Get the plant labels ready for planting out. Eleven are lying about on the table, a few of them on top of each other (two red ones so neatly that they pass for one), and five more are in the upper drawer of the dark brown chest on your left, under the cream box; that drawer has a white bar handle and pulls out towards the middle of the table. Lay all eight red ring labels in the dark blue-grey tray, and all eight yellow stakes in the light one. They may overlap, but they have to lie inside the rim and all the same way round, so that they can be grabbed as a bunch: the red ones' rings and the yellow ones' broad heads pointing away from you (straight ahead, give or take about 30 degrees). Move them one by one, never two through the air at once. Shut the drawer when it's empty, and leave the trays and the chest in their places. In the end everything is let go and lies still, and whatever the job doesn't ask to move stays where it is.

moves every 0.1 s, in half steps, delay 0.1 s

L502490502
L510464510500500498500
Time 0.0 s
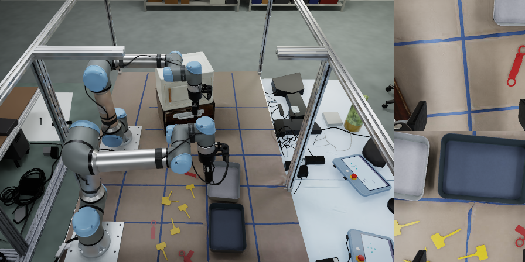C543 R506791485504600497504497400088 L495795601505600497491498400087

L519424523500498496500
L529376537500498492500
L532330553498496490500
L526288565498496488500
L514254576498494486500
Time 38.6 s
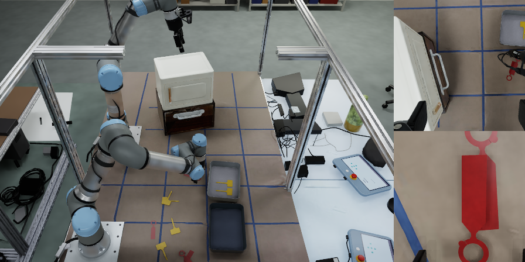C543 R497875552500600500539500592087 L478706625526597500498500400087

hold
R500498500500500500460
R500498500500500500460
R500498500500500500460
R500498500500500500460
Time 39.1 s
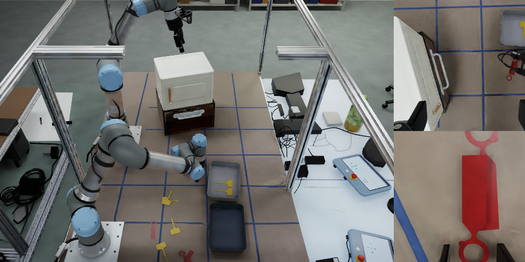C543 R497875552500600500539500592040 L478706625526597500498500400087

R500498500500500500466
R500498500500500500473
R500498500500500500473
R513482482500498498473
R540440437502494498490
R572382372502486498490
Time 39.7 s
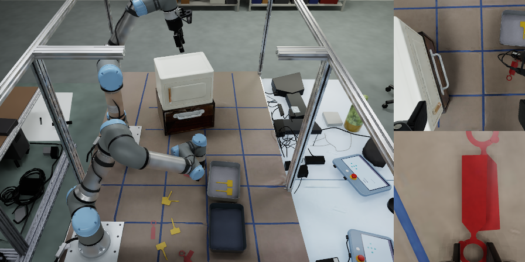C543 R497874551499600500539500592028 L478706625526597500498500400087

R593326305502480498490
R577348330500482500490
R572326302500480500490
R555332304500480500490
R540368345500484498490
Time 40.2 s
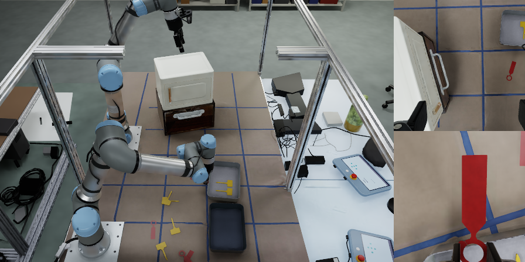C543 R509853528499600501531499595028 L478706625526597500498500400087

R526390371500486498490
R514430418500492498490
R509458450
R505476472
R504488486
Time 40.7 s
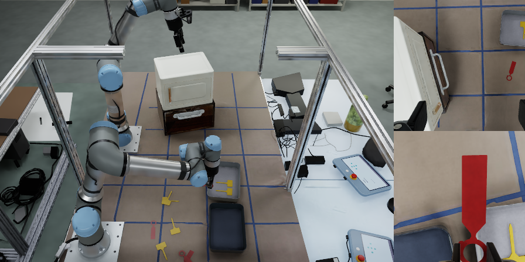C543 R512839510500600501525499597028 L478706625526597500498500400087

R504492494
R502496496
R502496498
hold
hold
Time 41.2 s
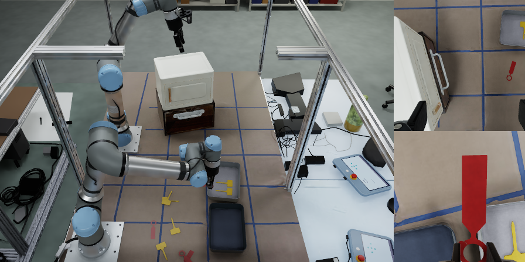C543 R513837509500600501525499597028 L478706625526597500498500400087

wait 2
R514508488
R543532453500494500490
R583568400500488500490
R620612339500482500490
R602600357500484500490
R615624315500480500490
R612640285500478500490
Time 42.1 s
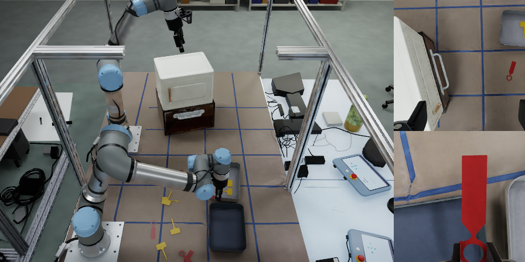C543 R524847494500600501519499598028 L478706625526597500498500400087

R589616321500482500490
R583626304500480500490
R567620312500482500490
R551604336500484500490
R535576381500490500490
